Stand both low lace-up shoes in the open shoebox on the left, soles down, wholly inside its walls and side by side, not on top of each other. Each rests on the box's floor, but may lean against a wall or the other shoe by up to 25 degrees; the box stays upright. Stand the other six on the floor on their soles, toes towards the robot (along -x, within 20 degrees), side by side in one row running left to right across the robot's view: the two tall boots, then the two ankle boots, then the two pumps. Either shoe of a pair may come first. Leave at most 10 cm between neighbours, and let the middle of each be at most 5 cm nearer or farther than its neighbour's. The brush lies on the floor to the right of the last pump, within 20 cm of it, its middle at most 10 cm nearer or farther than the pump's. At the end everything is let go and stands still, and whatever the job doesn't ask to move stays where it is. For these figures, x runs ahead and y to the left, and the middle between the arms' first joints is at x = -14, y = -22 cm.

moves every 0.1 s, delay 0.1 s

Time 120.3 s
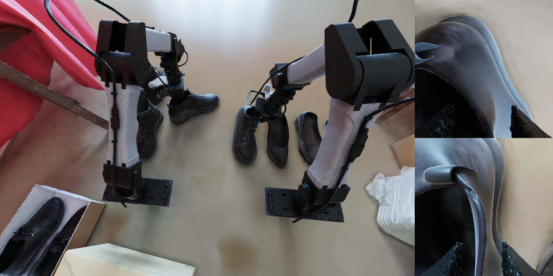C563 R544659350471596503595529485033 L461656379502600491489510599046

R511450503502499498500 L499507501
R509451500501498498500 L499506500
R507464497 L499503500500499500460
R505475496 L499501500500500499460
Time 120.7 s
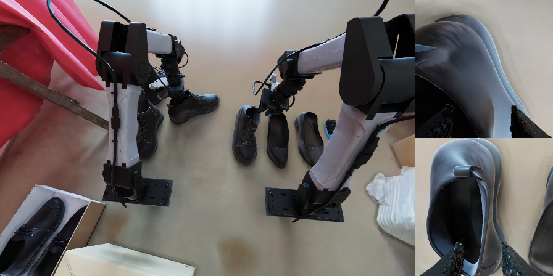C563 R547647351471596505594529485033 L461658379502600491488509599035

R504484496 L499499500500500500476
R503487497 L499499495498503500492
R503487500 L499499494498503500493
R503487501 L499499494498502500493
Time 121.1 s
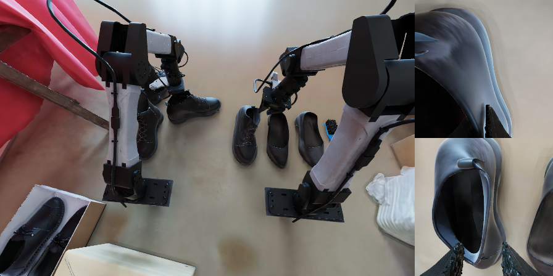C563 R547645350471596503595529485033 L460658381502600494486506599008

R503488502502500498500 L499499494498502500493
R503491503502500498500 L499491494498502500493
R503495502 L499483494497502500493
R503500501 L499474494497502500493
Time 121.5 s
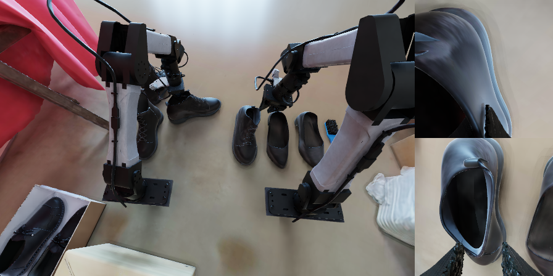C563 R547642350471596504595529486033 L460658381502600494486506599008

R503502500 L499467494498502500493
R502502500 L499462494
L499460495
L500457495
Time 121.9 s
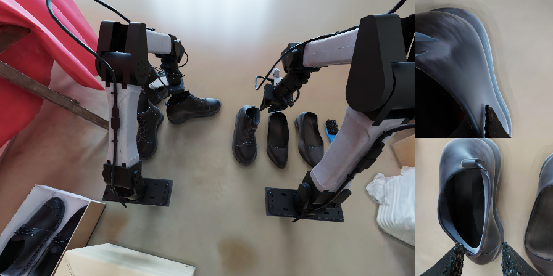C563 R548642350473596504595528486033 L460657380501600492487508599008

L500455499
L501454503
L502452507504500499494
L503451511506499498494
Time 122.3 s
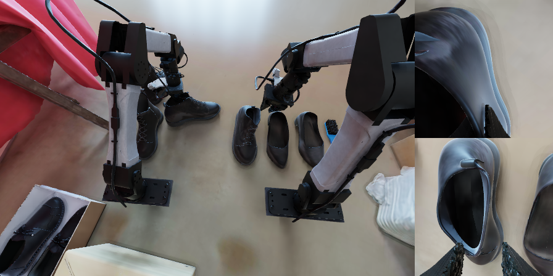C563 R548642350473596504595527486033 L459656376500599486488514598007

L504449514507499498494
L504451517509499498494
L504453517509499498494
L504456516509499498494
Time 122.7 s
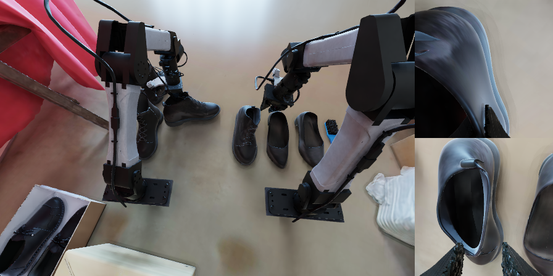C563 R548642350473596504595527486033 L459654375500599483489516598007

L504457515509499498494
L504458516509499498494
L504458516509499498494
L504461515509499498494
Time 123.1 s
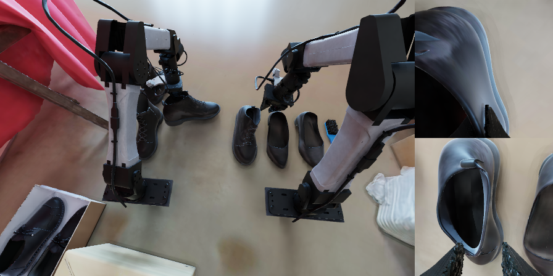C563 R548642350473596504595527486033 L459652376500599484489516598007

L503470511507499498494
L502484506504499499494
L501497501
L501505499
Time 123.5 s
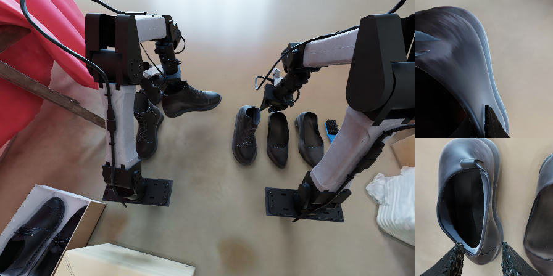C563 R548642350473596504595527486033 L460642380501600492489508599007

L501505499
L501505500
L501505500
L503502498500503500494
L505499497500507500494
L509497494500514500494
L512495491501521500494
L514494489501526500494
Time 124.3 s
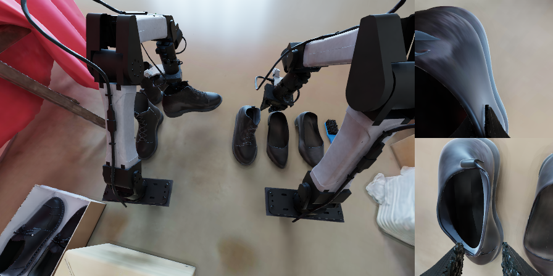C563 R548642350473596504595527486033 L461642379501600492494509599007

L514492487501529500494
L513491490503530500494
L512491491503530500494
L511492491504530500494
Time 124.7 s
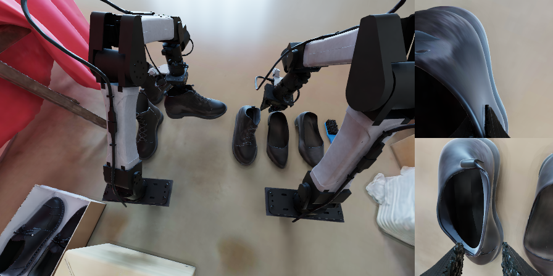C563 R548642350473596504595527486033 L467640375500600490519510598007

L511494493504531500494
L512495493505531500494
L513495495505531500494
L513496496506531500494
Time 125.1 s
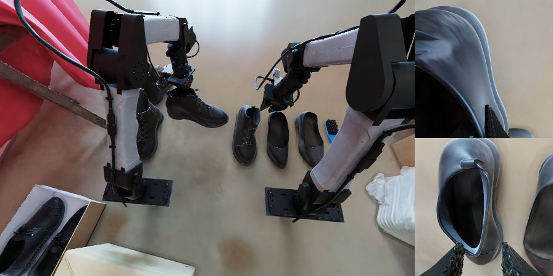C563 R548642350473596504595527486033 L472639371500599490544509589007

L513496497506531500494
L513496497506531500494
L513496497506531500494
L513497497506531499494
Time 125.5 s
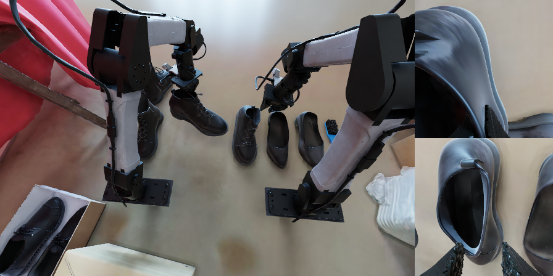C563 R548642350473596504595527486033 L477638367499600491567507574007

L514497496505531499494
L514498496505531500494
L516498496506531500494
L517499494506531499494
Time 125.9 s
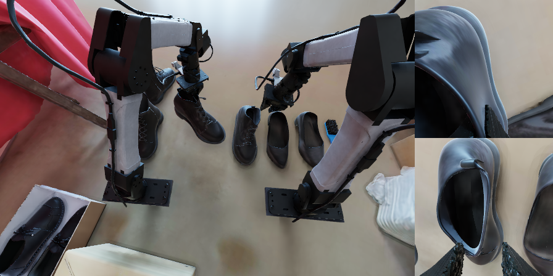C563 R548642350473596504595527486033 L482638364499600492585505552007

L517499494506531499494
L518499495506530499494
L520500496506530499494
L523503494506530499494
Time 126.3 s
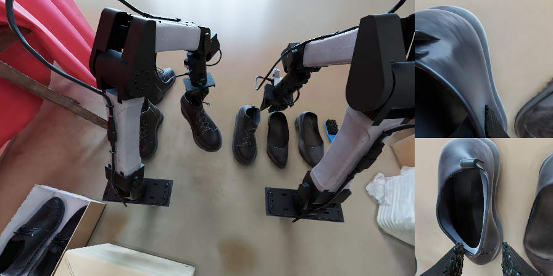C563 R548642350473596504595527486033 L488638360499600494596502527007

L526505492506530498494
L529509495508528497494
L530510499509524496494
L528511505510519495494
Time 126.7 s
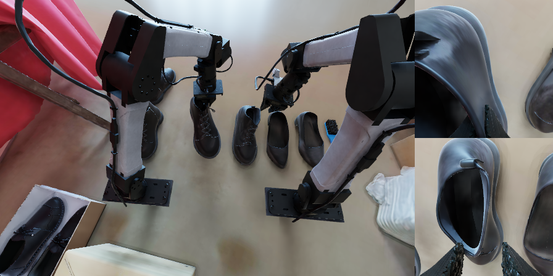C563 R548642350473596504595527486033 L496640356500600495600500500007

L521508508509514496494
L512512507506510498494
L506516504504507500494
L503519501502506501494
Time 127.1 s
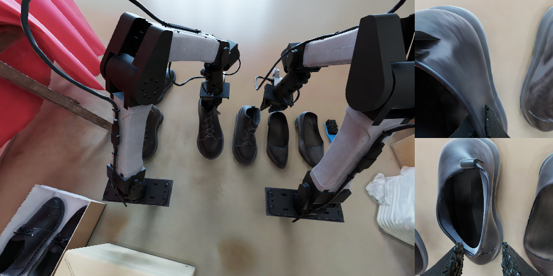C563 R548642350473596504595527486033 L502641355503600500599497488007

L502521499501506501494
L502522499501505502494
L501524499501505502494
L501526498500505502494
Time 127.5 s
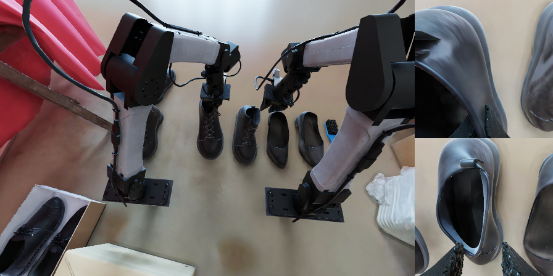C563 R548642350473596504595527486033 L503642355503600500599497485007

L500528498500505502494
L500526499500504502494
L500524499500504502494
L500522500500503502494
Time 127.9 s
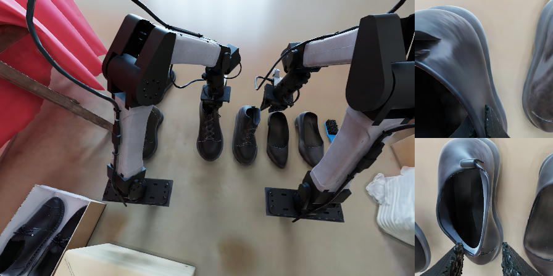C563 R548642350473596504595527486033 L503644354503600500599497483007

L500521500500503502494
L500521500500503502494
L500521500500503502494
L499518500500503502494
L499511501
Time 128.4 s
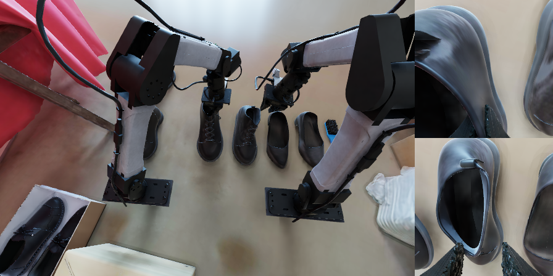C563 R548642350473596504595527486033 L504647354502600499598497482007

L499503502
L500499503
L499499502
L499499501
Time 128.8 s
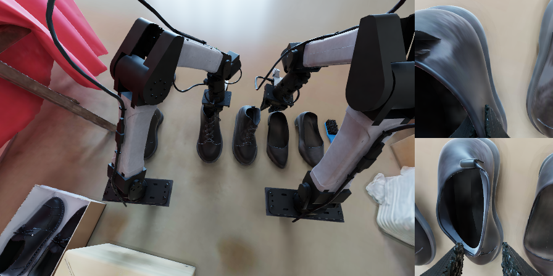C563 R548642350473596504595527486033 L504649354503600499598497480007

L498499500
L498499500
L498499500
L498499500
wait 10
L501507501500500499494
L503514502501500497494
L503520502
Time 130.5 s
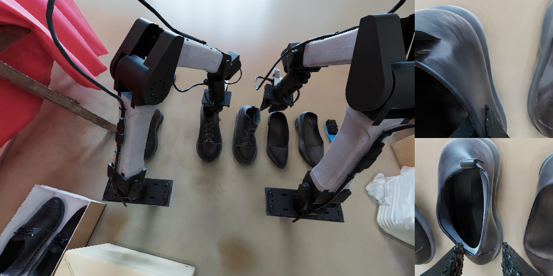C563 R548642350473596504595527486033 L504650354502600499598498480007

L503523502500500498494
L506521504
L506519505
L505517504
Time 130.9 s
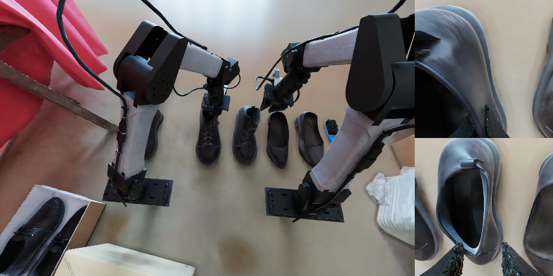C563 R548642350473596504595527486033 L503655353501600498598498480007

L504515502
L504513501
L504511502
L504509503500501498528
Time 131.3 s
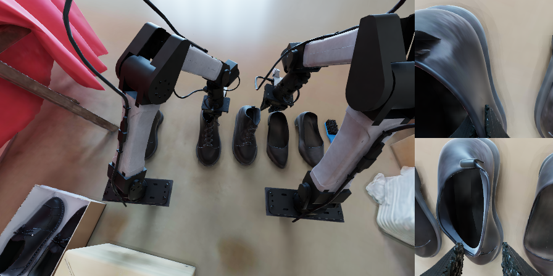C563 R548642350473596504595527486033 L503657353502600499598498480007

L505508503500501498528
L505508503500501498520
L505507503
L504507503
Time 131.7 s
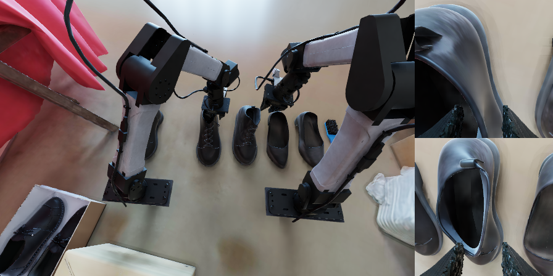C563 R548642350473596504595527486033 L503657353502600499598498480033

L505506503
L504504504
L504501504
L503488503
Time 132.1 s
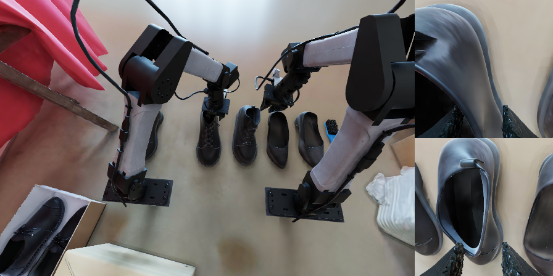C563 R548642350473596504595527486033 L503659353501600498598498479033

L502475502
L500456503501498499500
L496438503
L484431506501493497540
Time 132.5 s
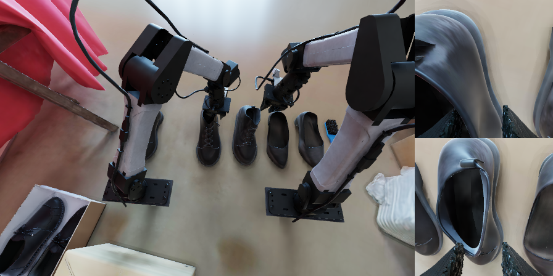C563 R548642350473596504595527486033 L504656354502600499598498479033

L473431511501489494540
L459447512500484493524
L453462511498482493500
L457475505497483494500
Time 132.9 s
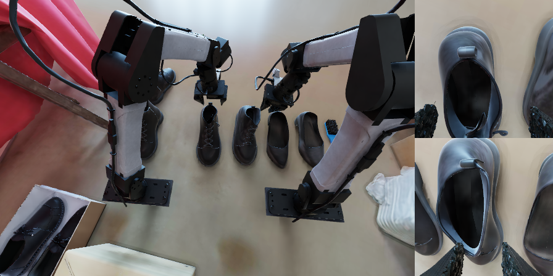C563 R548642350473596504595527486033 L497640361509599504599491489074

L459481501496483495500
L461481502497482495500
L464480503498482495500
L462478505499480496500
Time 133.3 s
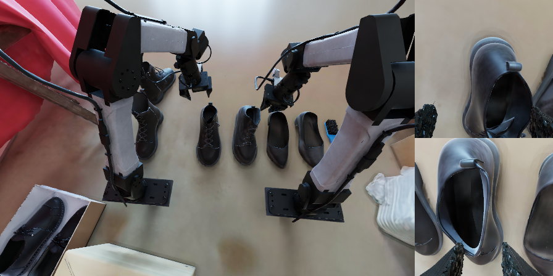C563 R548642350473596504595527486033 L484638366514599504599486505075

L461478506499479496500
L465480504499481497500
L463480505499480497500
L462479506499479497500
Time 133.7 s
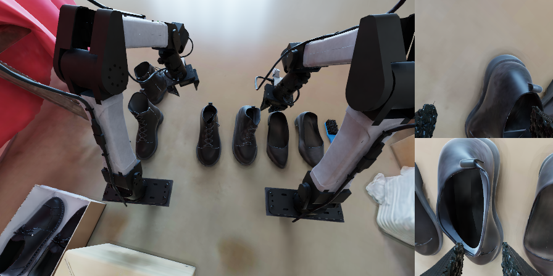C563 R548642350473596504595527486033 L473635371516599507596483523075

L465478505499480497500
L464476508500479497500
L464474512501479497500
L468473512502480498500
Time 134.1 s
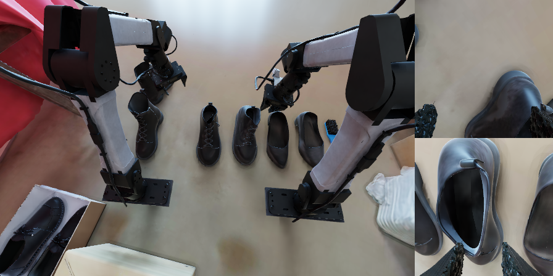C563 R548642350473596504595527486033 L461635375516598508589482541075

L466475513501479498500
L464478511500478498500
L467481509499480498500
L464485509498479498500
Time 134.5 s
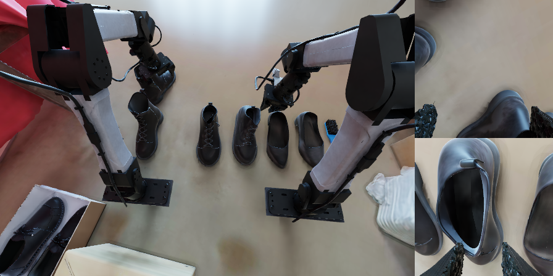C563 R548642350473596504595527486033 L450629381515598516580479557075

L463489508497478498500
L467493506496480498500
L465495506495479498500
L464495507495478498500
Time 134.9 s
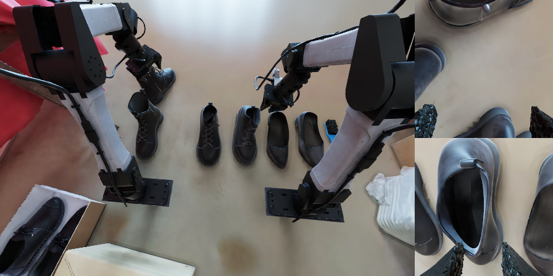C563 R548642350473596504595527486033 L438626387513597520567476570075

L467494506496480498500
L469495504496481498500
L474496501496483498500
L478497501496485499500
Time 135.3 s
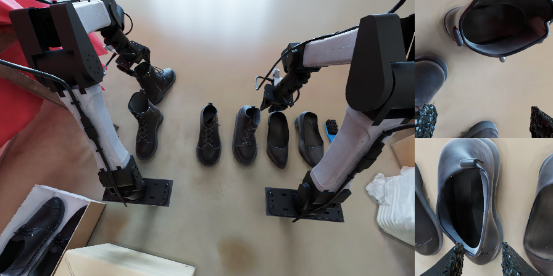C563 R548642350473596504595527486033 L428625392511597522554475580075

L481498499496486499500
L485498497496489499500
L486499497496490499500
L487500496496491499500
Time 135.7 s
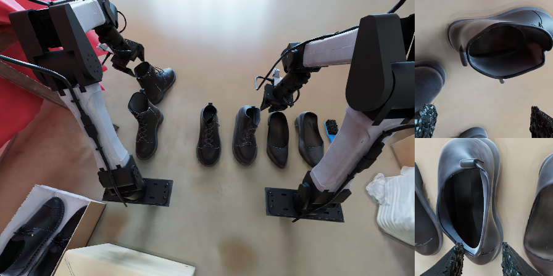C563 R548642350473596504595527486033 L423624394510597523546475585075

L487500496496491500500
L488500496496491500500
L488500496496491500500
L489500496496492500500
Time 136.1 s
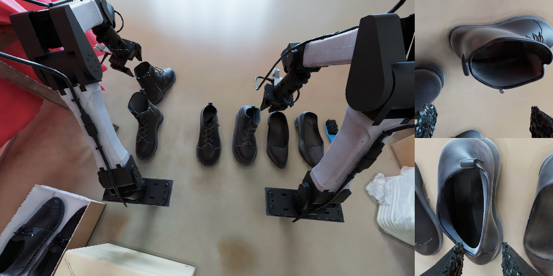C563 R548642350473596504595527486033 L420625395510597523541475588075

L491500494496493500500
L493500493496494500500
L494499492497495500500
L495499493497496500500
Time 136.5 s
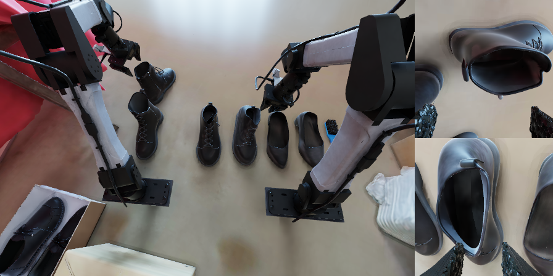C563 R548642350473596504595527486033 L419625396510597523538475589075

L495499493497496500500
L495499493497496500500
L496499493497497500500
L497498495498498501500
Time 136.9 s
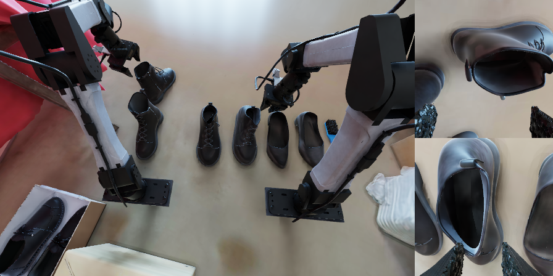C563 R548642350473596504595527486033 L418625395510597522537476590075

L498498497
L498498499
L499497501
L499497501
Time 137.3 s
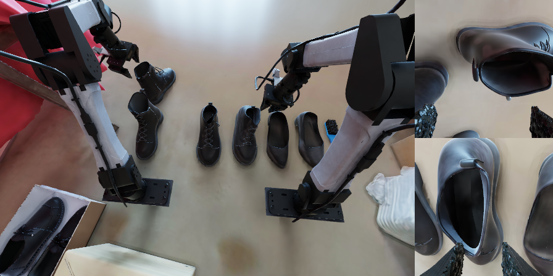C563 R548642350473596504595527486033 L418626394509597521535478591075

L500498501
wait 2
L499510504502500500500
L497520508504500501500
L497530507503500501500
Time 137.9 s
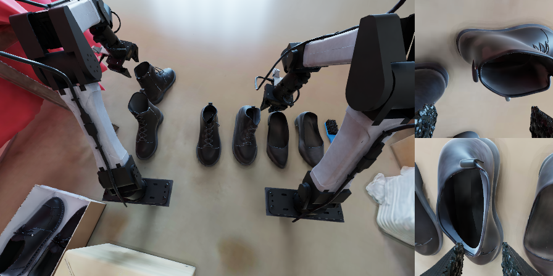C563 R548642350473596504595527486033 L418626394508597521535477591075

L498538505
L498538507
L499541509
L500541509501500500500
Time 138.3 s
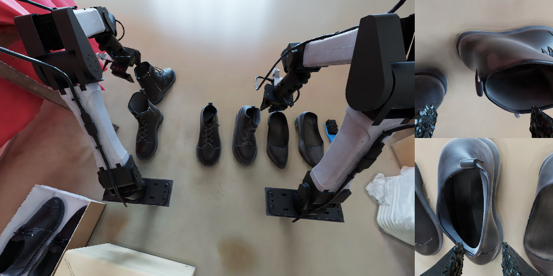C563 R548642350473596504595527486033 L417633394508597521535477591075

L501540507
L502535506500500499500
L503530504
L503526504
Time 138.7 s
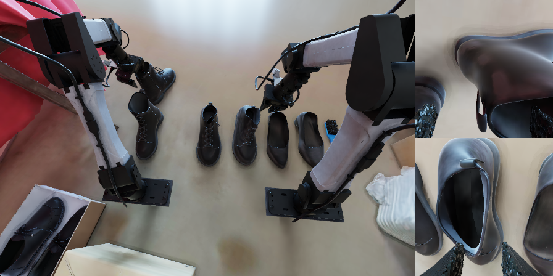C563 R548642350473596504595527486033 L417642395508598520535478591075

L503522504
L504519502
L504517501
L504516500
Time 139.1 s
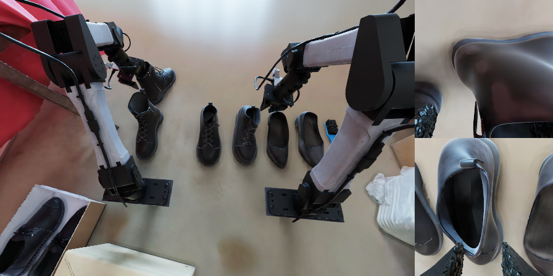C563 R548642350473596504595527486033 L417645396508597521535477591075

L504515500
L504515500499501499460
L504515499499501499460
L503513498499501499460
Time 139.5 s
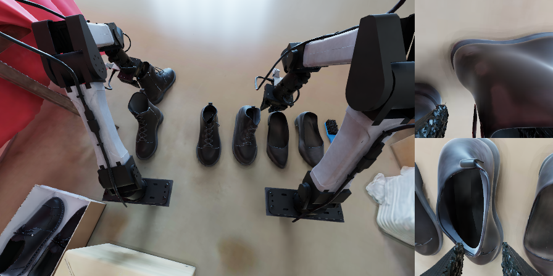C563 R548642350473596504595527486033 L417646396508597521535477591047

L502508498499500500464
L501509495498500500473
L502509493497500500479
L501508494497500500480
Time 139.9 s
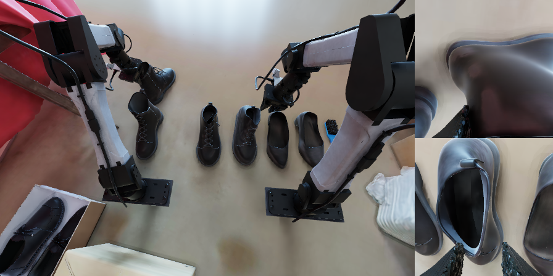C563 R548642350473596504595527486033 L417646397508597523535476591021

L502508494497501499480
L501508495497501499481
L502499495
L503490495
L503476495
L502463497
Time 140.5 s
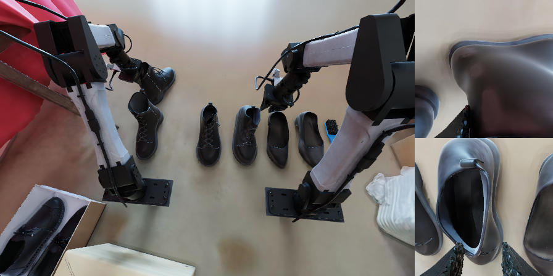C563 R548642350473596504595527486033 L417646397507597521534478591019

L502453499
L504445504503501498485
L506447510507502497488
L505451514509501497488
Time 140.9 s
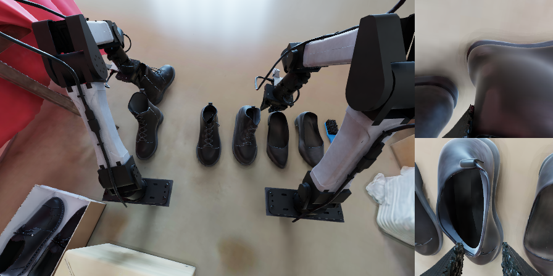C563 R548642350473596504595527486033 L416644391505599511534488593012

L503453519512501497489
L503453522513501498490
L503453525514501498490
L503453525514502498490
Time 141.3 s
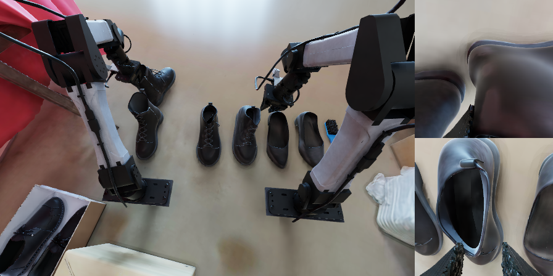C563 R548642350473596504595527486033 L417644389506600508534491594012

L502455524514501498490
L503461519512501498490
L503469513510501499490
L502479508507501499490
